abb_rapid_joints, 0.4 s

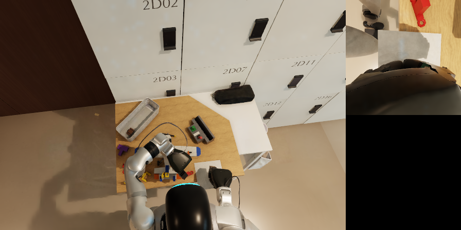R joints 25 -39 33 -38 -58 46 0, 189 -150 48, 16 35 -92, 98 6 20, 0, tips -27 81 126, -24 86 121, -56 43 54. L joints -81 24 -82 33 84 -73 62, 225 5 117, 0 -1 -100, -84 -55 1, 39, tips 8 61 131, 5 106 133, 43 42 58. Camera -32 39 1115, 47 -3 -88, -7 -100 0
T_ROB_R: MoveAbsJ [25.4,-39.1,33.1,-38.0,-57.8,45.8,-0.1], vmax, fine, tool0;
T_ROB_R: g_MoveTo 0.0;
T_ROB_R: Set_thumb [-26.8,81.1,125.9];
T_ROB_R: Set_index [-24.2,86.4,121.1];
T_ROB_R: Set_middle [-56.1,42.6,53.6];
T_ROB_L: MoveAbsJ [-81.5,24.0,-82.2,32.6,83.8,-73.2,61.6], vmax, fine, tool0;
T_ROB_L: g_MoveTo 38.5;
T_ROB_L: Set_thumb [7.9,61.1,130.7];
T_ROB_L: Set_index [5.1,105.7,133.3];
T_ROB_L: Set_middle [43.2,41.5,58.2];

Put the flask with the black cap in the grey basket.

T_ROB_R: Set_thumb [-26.8,81.0,125.9];
T_ROB_R: Set_index [-24.4,86.9,121.3];
T_ROB_L: MoveAbsJ [-79.5,22.6,-83.5,34.2,86.1,-70.7,62.7], vmax, fine, tool0;
T_ROB_L: g_MoveTo 36.0;
T_ROB_L: Set_thumb [7.9,60.9,130.8];
T_ROB_L: Set_index [5.1,105.5,133.3];
